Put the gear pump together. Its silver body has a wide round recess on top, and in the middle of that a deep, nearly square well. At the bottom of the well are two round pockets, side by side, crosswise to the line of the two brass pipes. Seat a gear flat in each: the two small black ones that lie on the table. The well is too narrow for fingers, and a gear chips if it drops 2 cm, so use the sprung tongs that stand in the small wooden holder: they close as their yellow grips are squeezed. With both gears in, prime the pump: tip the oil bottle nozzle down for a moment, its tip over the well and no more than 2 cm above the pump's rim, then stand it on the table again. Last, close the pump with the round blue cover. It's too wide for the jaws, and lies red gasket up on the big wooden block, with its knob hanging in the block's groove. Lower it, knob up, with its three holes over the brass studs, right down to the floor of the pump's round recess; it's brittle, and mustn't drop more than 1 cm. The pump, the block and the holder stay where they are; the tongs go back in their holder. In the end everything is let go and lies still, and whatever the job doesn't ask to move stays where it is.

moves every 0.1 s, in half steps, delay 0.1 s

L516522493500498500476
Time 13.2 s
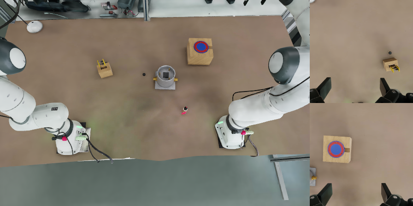C569 R624667452501600505600499507087e622622332 L346664448499600498599501511088e356626335

L533544486500496500476
L550566480500494500477
L563574469502492501492
L568574460503492499500
L555554458503492499500
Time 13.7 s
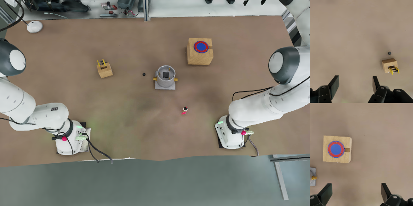C569 R624667452501600505600499507087e622622332 L352676448498600497599502512064e357625332

L554552457504492497500
L555556458504490497500
L562564459504490497500
L554554464504490497500
L557556463504490497500
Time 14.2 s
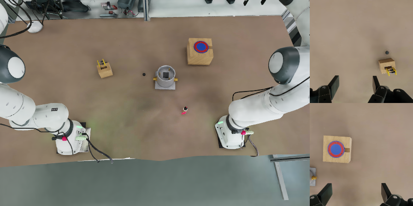C569 R624667452501600505600499507087e622622332 L361688443498600497599502516064e359623326

L558558461504490497500
L562564461505490498500
L553550463504492497500
L555552462504492497500
L555554462505490496500
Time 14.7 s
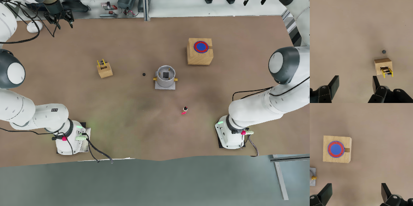C569 R624667452501600505600499507087e622622332 L370700439498600497598503519064e361622322

L560560462506490497500
L552548465504490497500
L553550463504490497500
L556552465504490497500
L561560465505490496500
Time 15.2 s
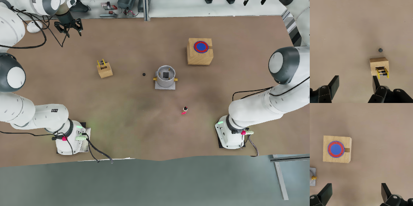C569 R624667452501600505600499507087e622622332 L379711435498600497597502523064e363622320

L552548467504492497500
L553550466504490497500
L555552466504490497500
L560558467505490496500
L550548471504490497500
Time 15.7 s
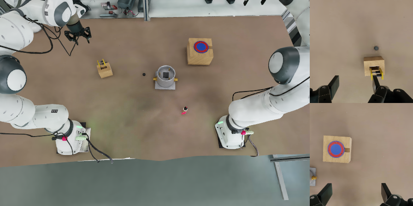C569 R624667452501600505600499507087e622622332 L388723431498600498597502526064e364622320

L551552469504490497500
L551552473504490497500
L552552476502492496500
L551550478502492496500
L541538484502492496500
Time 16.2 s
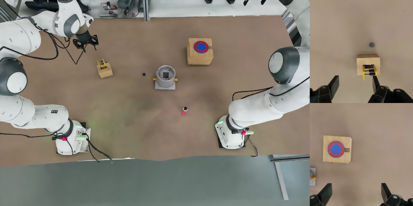C569 R624667452501600505600499507087e622622332 L395734427498600499596502529064e365622320

L536532488502494496500
L530526491502494496500
L527522492501494498500
L527520492501494498500
L526518494
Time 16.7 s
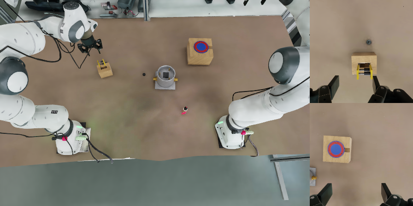C569 R624667452501600505600499507087e622622332 L399739425499600500595501531064e365623321

L523518495
L523518495
L522516494
L518512496
L515508497
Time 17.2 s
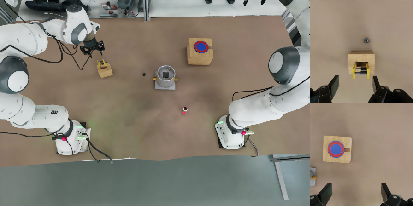C569 R624667452501600505600499507087e622622332 L402742424500600499595501532064e366623322

L510504499
L510502499
L510502499
L509502500
L507502499
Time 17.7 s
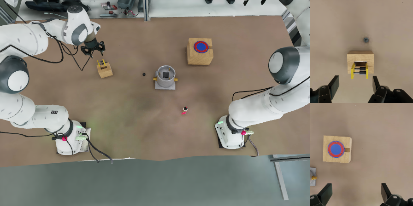C569 R624667452501600505600499507087e622622332 L402742424500600500595500532064e366623323

L504500500
hold
hold
hold
hold
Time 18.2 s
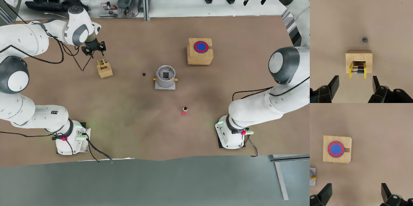C569 R624667452501600505600499507087e622622332 L403742424500600500594500533064e366623323

L499522497
L501542494
L502566492
L502574492
L501566494
L501556498
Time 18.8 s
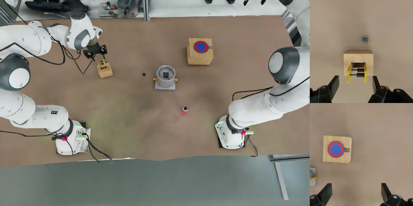C569 R624667452501600505600499507087e622622332 L404752422500600500594500533064e366624327

L500544500
L499534502
L499528502
L497520501
L496516503
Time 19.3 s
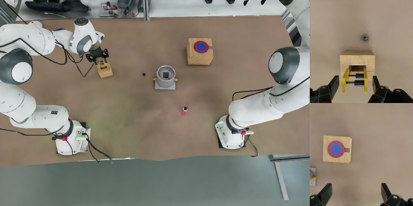C569 R624667452501600505600499507087e622622332 L404759422500600500594500533064e366625332

L496516503
L496518503
L496520503
L495516502
L495510502
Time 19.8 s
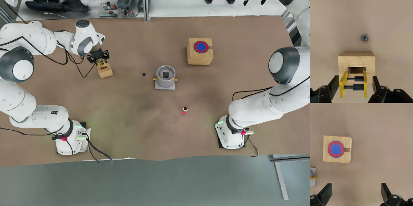C569 R624667452501600505600499507087e622622332 L404762422500600500594500533064e366626334

L495506502
L495502502
L494500503
L495500502
L495500502
